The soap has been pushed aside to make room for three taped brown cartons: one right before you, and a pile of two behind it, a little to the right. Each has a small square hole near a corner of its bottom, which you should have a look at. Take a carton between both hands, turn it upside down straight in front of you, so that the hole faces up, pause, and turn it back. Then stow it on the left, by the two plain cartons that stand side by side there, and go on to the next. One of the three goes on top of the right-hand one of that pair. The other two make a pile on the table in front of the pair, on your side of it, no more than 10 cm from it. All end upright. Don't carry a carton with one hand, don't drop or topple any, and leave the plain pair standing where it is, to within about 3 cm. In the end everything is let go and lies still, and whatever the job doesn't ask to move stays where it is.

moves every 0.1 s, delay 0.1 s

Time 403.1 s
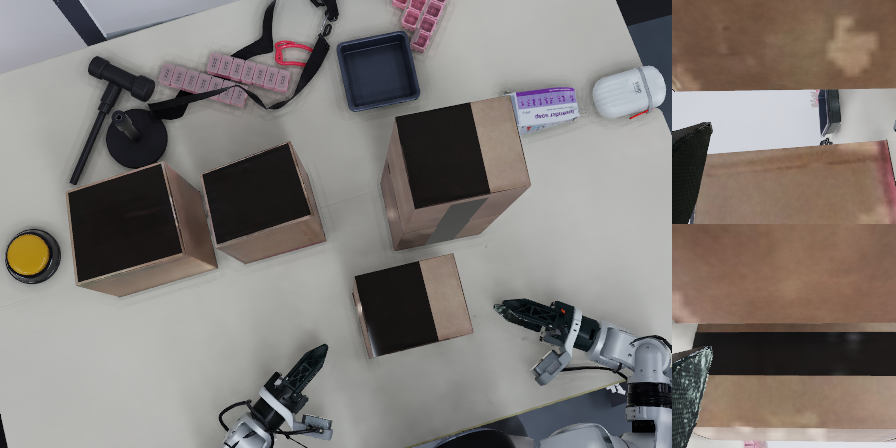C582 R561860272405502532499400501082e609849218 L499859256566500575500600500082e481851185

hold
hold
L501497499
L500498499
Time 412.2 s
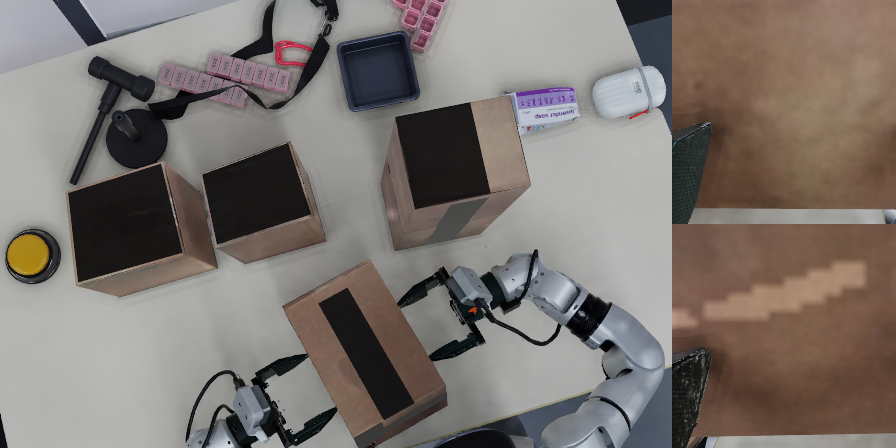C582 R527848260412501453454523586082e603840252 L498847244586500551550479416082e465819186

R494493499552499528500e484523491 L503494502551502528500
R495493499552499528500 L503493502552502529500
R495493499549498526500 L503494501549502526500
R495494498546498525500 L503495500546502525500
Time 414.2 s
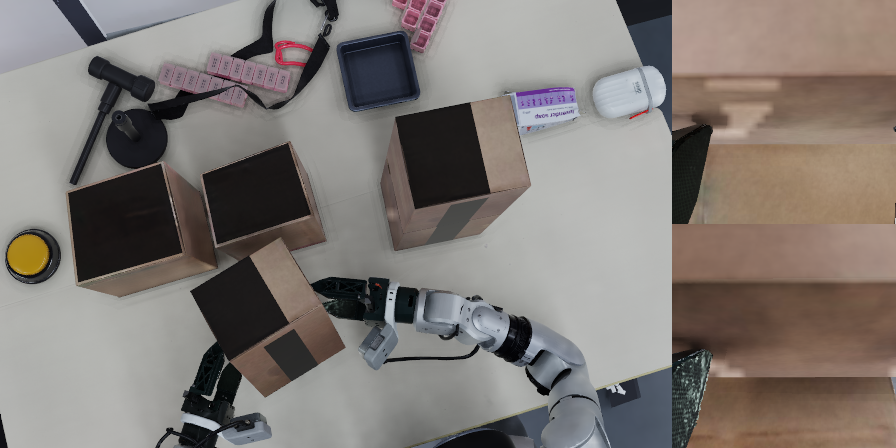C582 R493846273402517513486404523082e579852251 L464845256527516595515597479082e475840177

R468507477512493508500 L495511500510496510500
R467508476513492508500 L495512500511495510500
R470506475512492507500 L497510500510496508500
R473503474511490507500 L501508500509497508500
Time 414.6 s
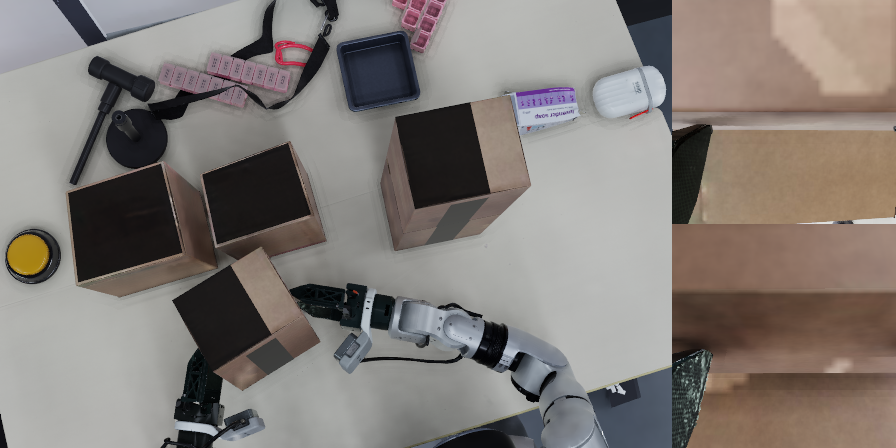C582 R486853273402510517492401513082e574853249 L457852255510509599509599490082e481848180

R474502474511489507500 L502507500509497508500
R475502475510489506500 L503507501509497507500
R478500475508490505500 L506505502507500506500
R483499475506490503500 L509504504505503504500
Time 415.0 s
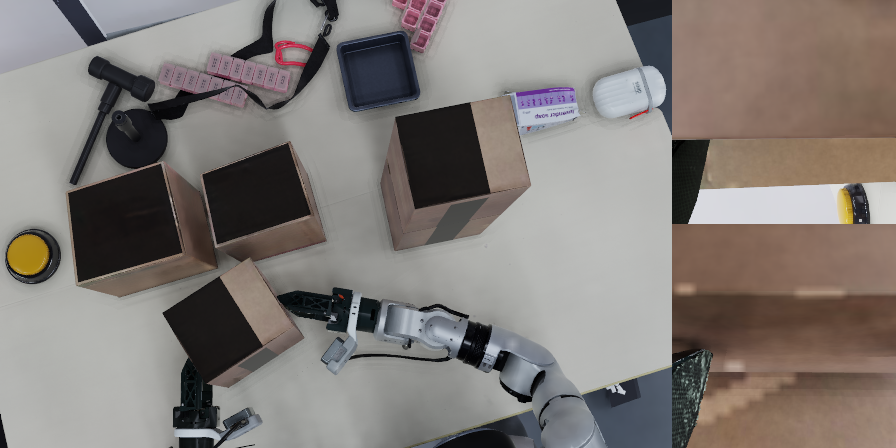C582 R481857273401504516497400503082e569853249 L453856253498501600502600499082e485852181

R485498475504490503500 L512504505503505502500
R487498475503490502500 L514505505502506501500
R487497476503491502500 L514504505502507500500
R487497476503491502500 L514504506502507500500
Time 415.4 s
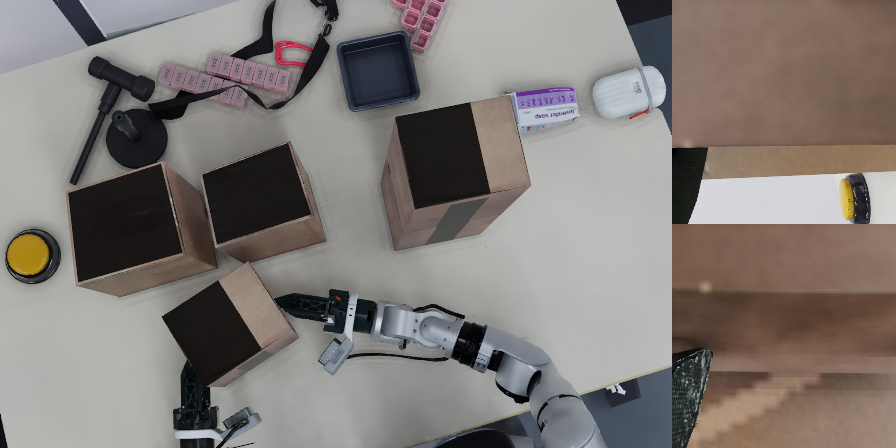C582 R480860272401502516498400501082e568853249 L452858253496499600499600501082e486853182

R487497476503491502500 L515505506501507500500
R487495477503491502500 L515503506501507500500
R488494477502491501500 L515502506501507500500
R488494478502492501500 L516502506500507500500
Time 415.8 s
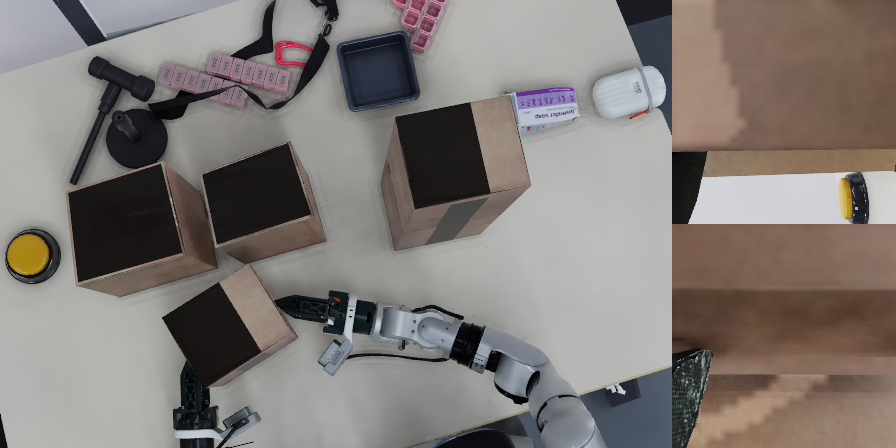C582 R480861272401501515499400500082e567853249 L451859253495498600498600502082e486853183

R488493478502492501500 L516501506500507500500
R488493477502491501500 L516501506499507500500
R488493477502491501500 L516501506499507499500
R488494477502491501500 L516501506499507499500
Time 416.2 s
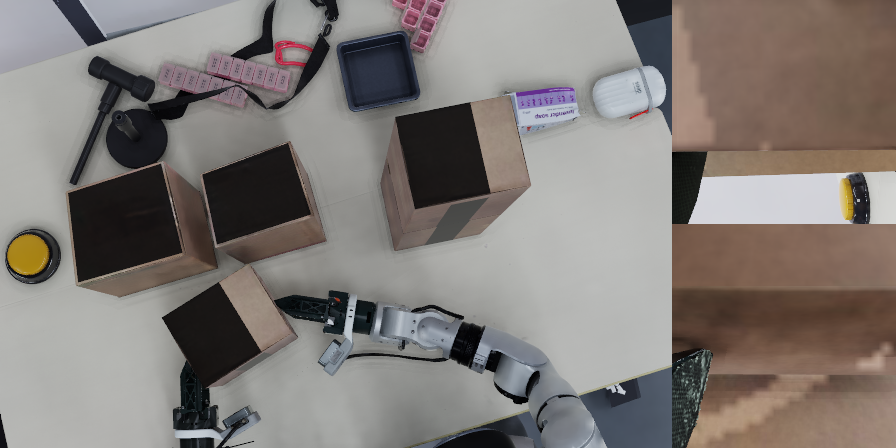C582 R480861272401501515499400500082e567852249 L451859253495497600498600503082e486853183

R488494478502492501500 L516501506500508499500
R488494477502492500500 L516501505500508500500
R488493477502492500500 L517501505500508500500
R488493477502492500500 L517501505499507500500
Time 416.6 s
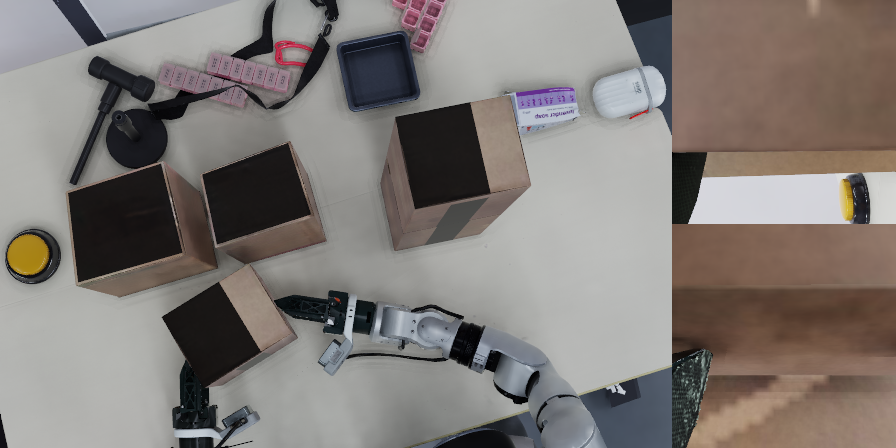C582 R480861272401500515500400500082e567852249 L451859253496497600498600503082e486853183

R488493478502491501500 L517501505499507499500
R488493478502491501500 L517501505499507499500
R488493477502491501500 L517501505500507499500
R488493477502492501500 L517501505500508499500
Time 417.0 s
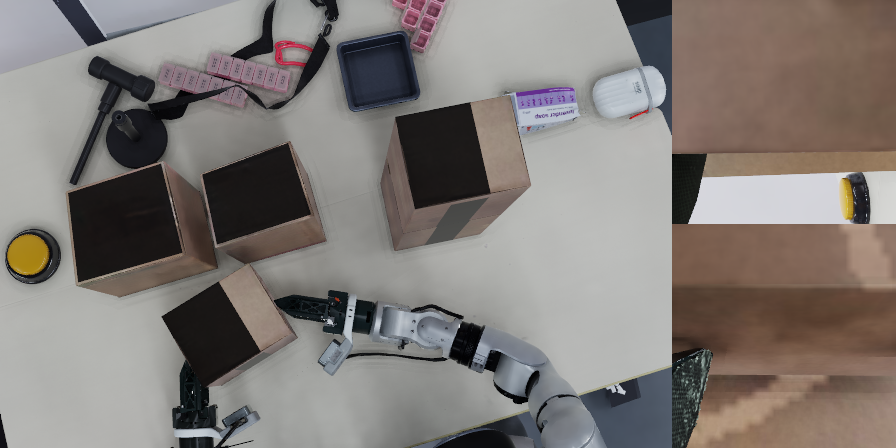C582 R480861272401501515499400500082e567852249 L451859254495498600498600502082e485853183

R488493477502492501500 L517501505500508499500
R495496491502492501500 L504501502500508499500
R501499504502491501500 L490501499500507500500
R502499505501492500500 L488501498499506499500
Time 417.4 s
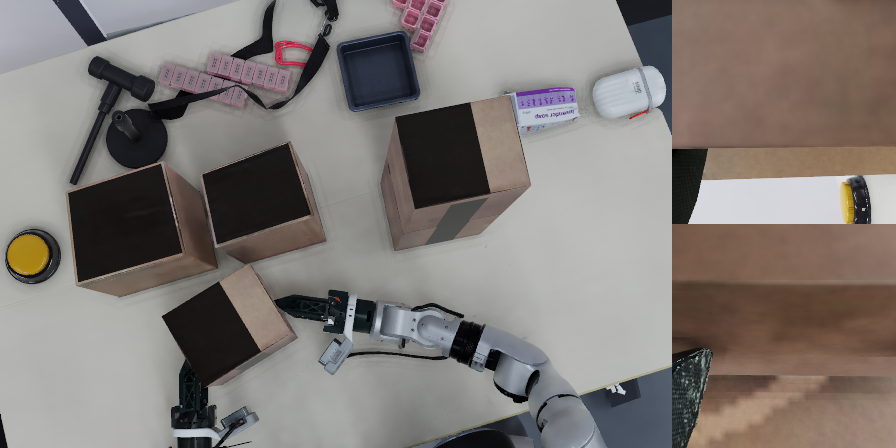C582 R480861272401501512499400499082e567852249 L451859254499498600498600502082e484852183

R510499503500496500500 L489502489
R517494499 L491505480
R521485499501499504500 L492489484500502505500
R521475501501499506500 L492473492500504509500
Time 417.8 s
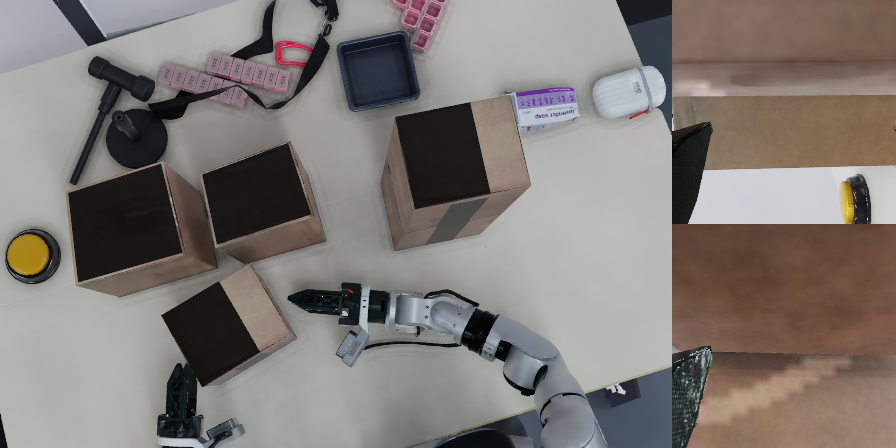C582 R486864273400503508497400501082e572851251 L447859250503498600499600503082e478847184

R517473503501499506500 L493468498501505510500
R518472503500499506500 L495463501501506511500
R521472503500499505500 L497462503499507513500
R521474504500499505500 L498463503499507512500
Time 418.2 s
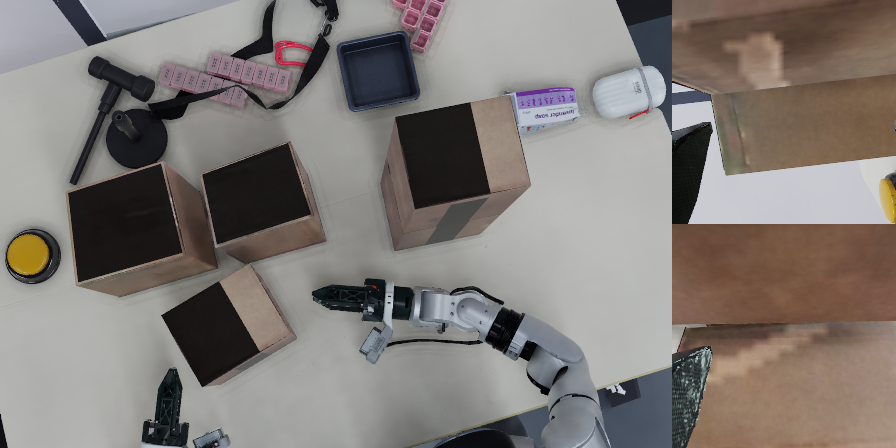C582 R495859275400500509500400502082e580851251 L445848249510499599486599502082e474841183

R521472503500499505500 L501463506498507513500
R524472504500499504500 L502462507498507514500
R522474504500500504500 L503466507498505513500
R522472503500499504500 L505466509498505513500
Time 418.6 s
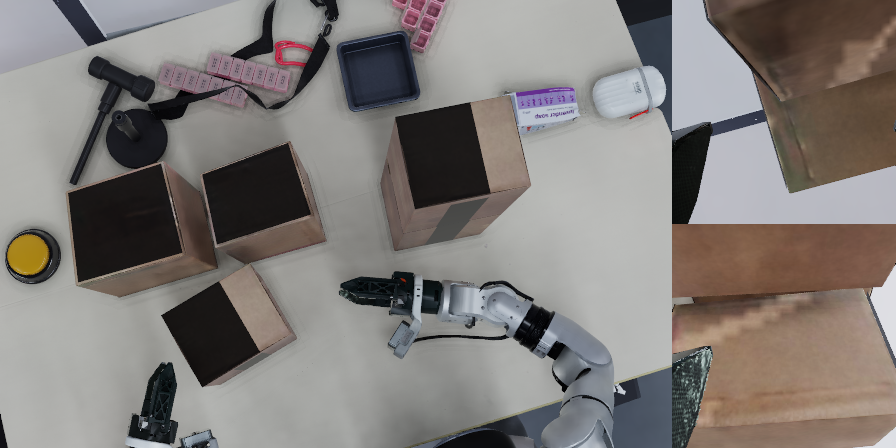C582 R504853277400499509502400505082e589850251 L445836251519505598471596501082e469833184

R524472504500499503500 L508464511499505514500e492472501
R523474505 L508466511499505514500e493471501
R524473504501500503500 L513471514499505511500
R526473505 L517471517501506510500
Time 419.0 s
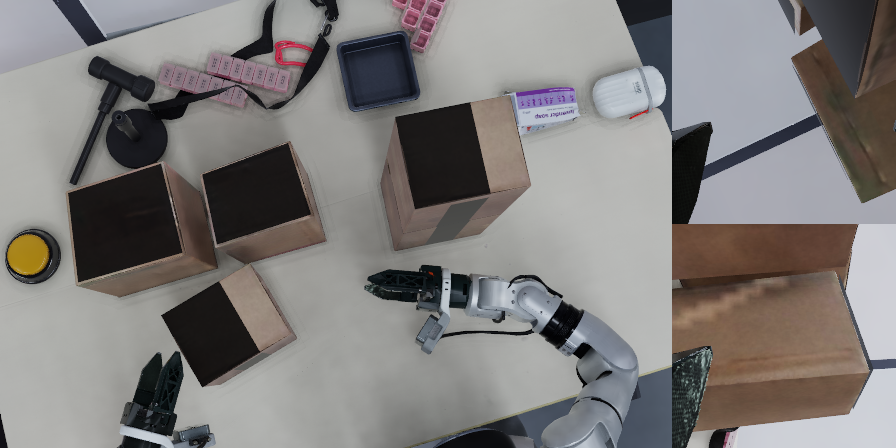C582 R513847278400498509502400507082e597846250 L448824254524512596455590500082e466824185

R524475505501500503500 L516473516502505509500
R524474505 L520479517502506507500
R527473506501500502500 L525482519502506504500
R524476506 L524485517501506503500
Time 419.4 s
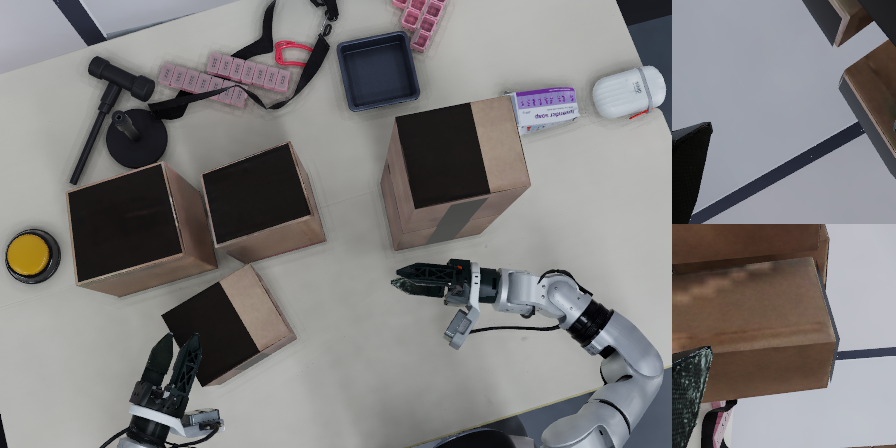C582 R523841280400498509502400508082e604841249 L455816260531513594447585505082e465820187

R524475506501500502500 L525487518501506500500
R527474507 L528488520502506498500
R526477508502501501500 L525491518502505498500
R526476509502502501500 L526492518501504496500
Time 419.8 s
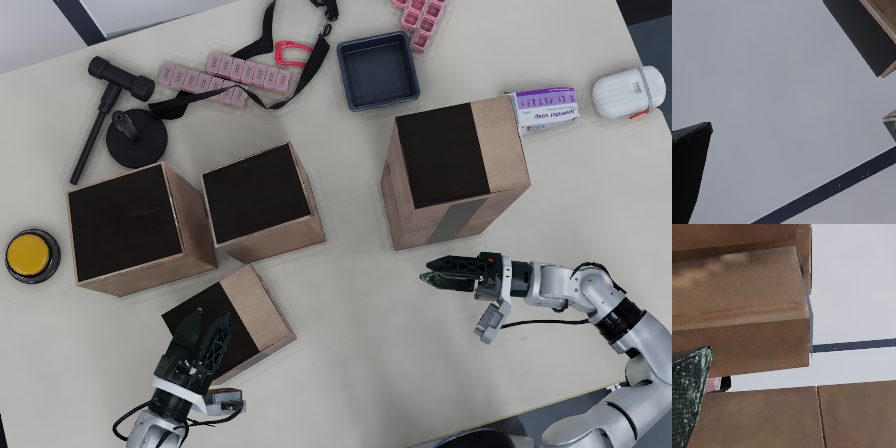C582 R532835282400499509501400509082e610834248 L465812267540512591448585511082e464818191

R529475510502503501500 L528492520501504493500
R526477510502503501500 L525492517501503493500
R526476511502503502500 L525495518500503492500
R528474512503504502500e506486496 L528494520499503491500
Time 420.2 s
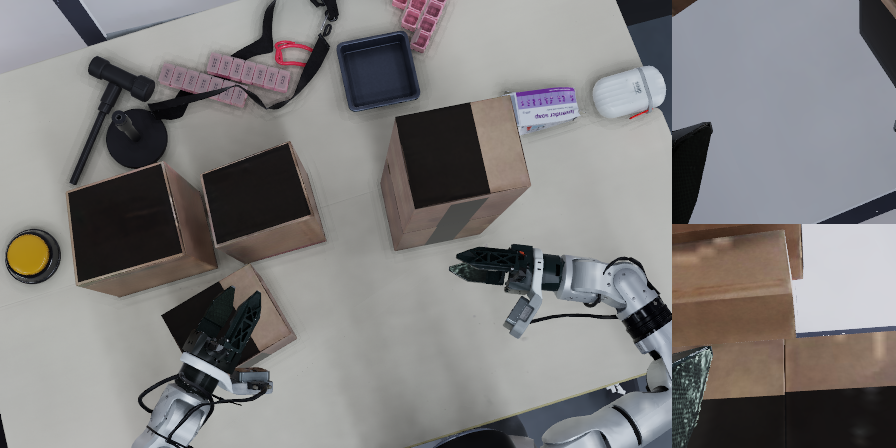C582 R542830284401501511500400509082e615827246 L475810274546508589455588515082e464819194

R525477512503504501500 L525493518499503491500
R525476513503505501500 L525496518497503490500
R527475515504506501500 L527496520496503489500
R525478514503506501500 L525495517497502491500
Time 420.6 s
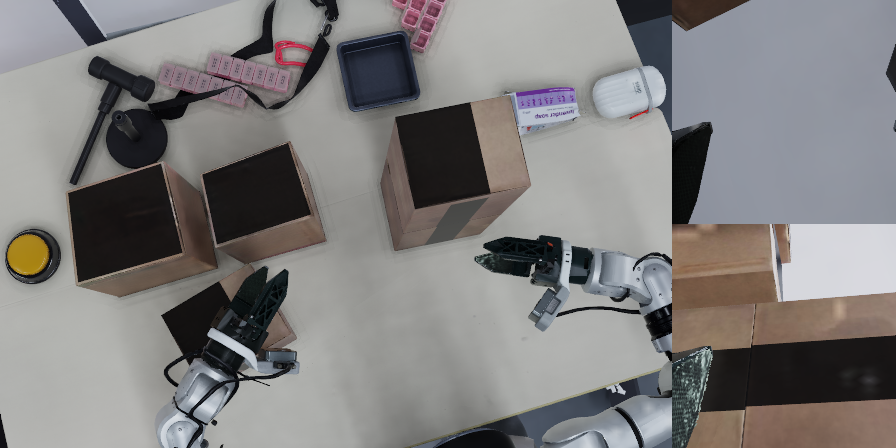C582 R550824287401502515500400509082e617822244 L485809280551505586467593515082e464822200

R524477516504507501500 L526496518496502490500
R526476520504509500500 L529496519495503489500
R523478519504509500500 L526494517496503490500
R522479523504511500500 L523496516495502491500
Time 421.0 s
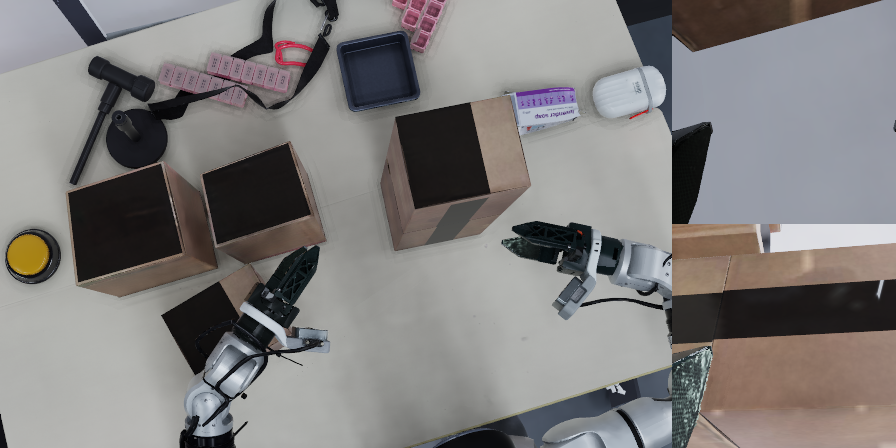C582 R558819292403503523499400508082e618817244 L496808287556502583481598510082e465825208

R520480525505512500500 L523496516495502492500
R520481526505513500500 L523495515496502492500
R516486520503511500500 L515495511498501495500
R513487517503509500500 L512495508499501496500
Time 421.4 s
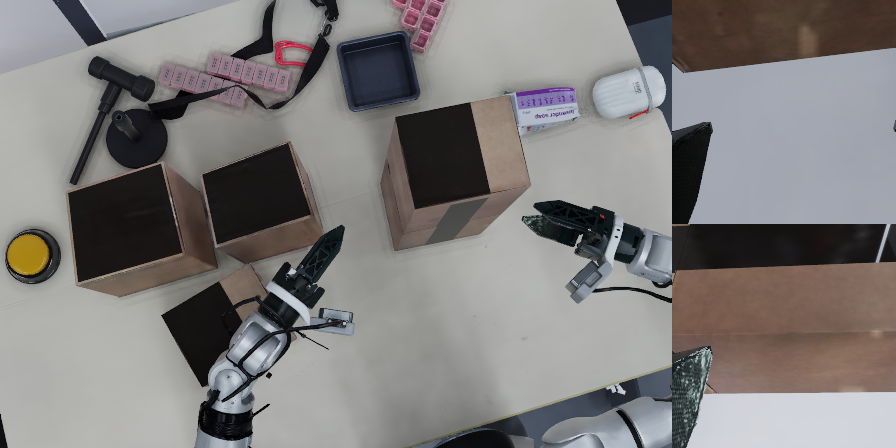C582 R564814299406503534499400505082e617815244 L504809292559502580492600504082e467827215

R511487515503508500500 L512494506499501497500
R511487515503508501500 L511494506499501497500
R510489513502507501500 L510493505500501498500
R509488512503506501500 L509493504501501498500
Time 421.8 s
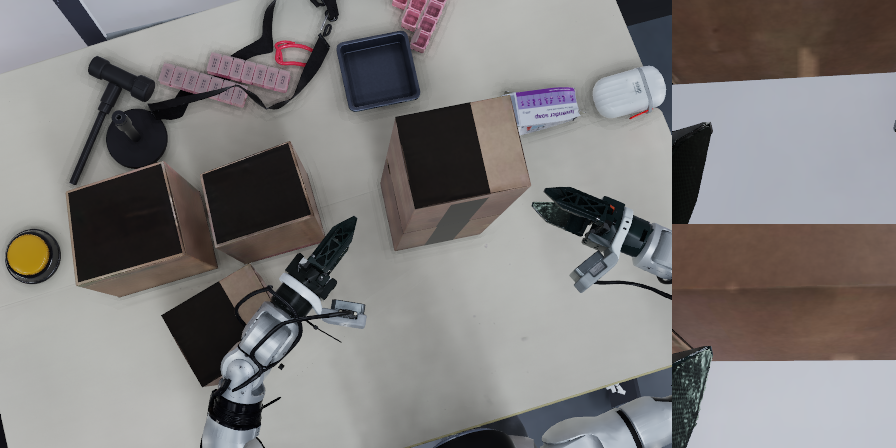C582 R567812303409503541499400504082e617814244 L508809294561502579496600500082e469829218

R508489511503506500500 L507493504501501498500
R508490510503506500500 L507493504501501498500
R508490510502506500500 L507492504501501498500
R507490508503504501500 L505493503
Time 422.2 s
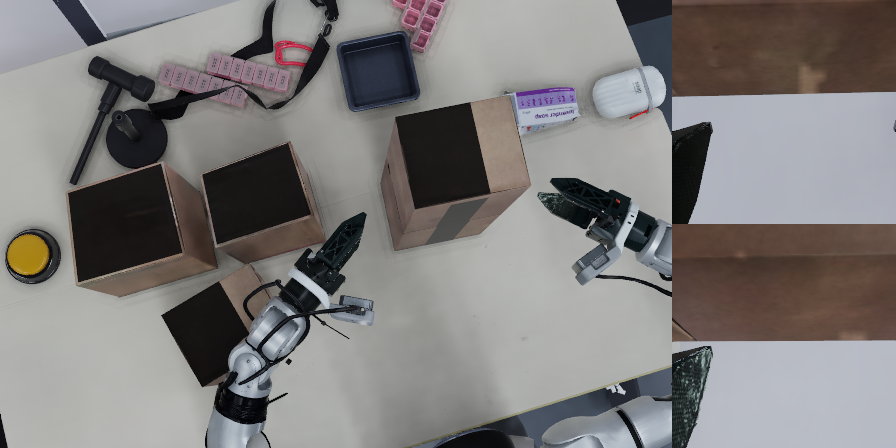C582 R568811306411503545498400504082e617813244 L511809295563501578499600499082e470829220

R505490506503503501500 L502492502
R504492504502502501500 L501492501
R503495503 L501492501
R503493503 L501492501
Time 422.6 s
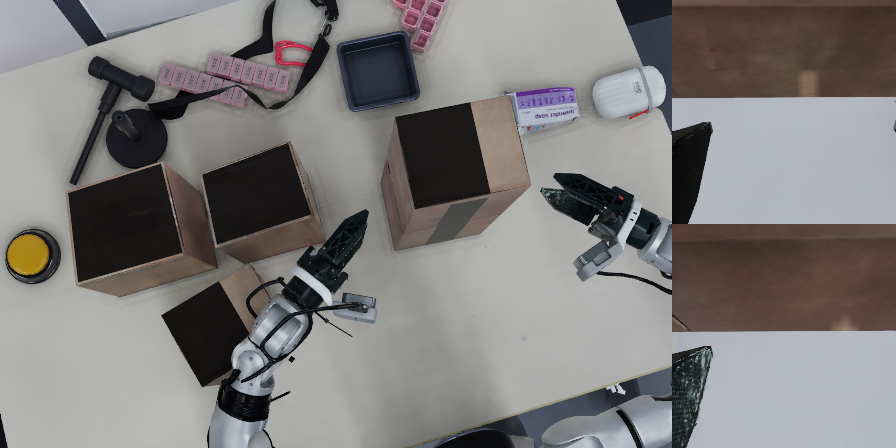C582 R569810307412503547498400503082e617813245 L512810296563501578501600498082e471829221

R503492503503502501500 L501492500
R503494502 L499494501
R502496501 L499495501
R501498500 L499497501
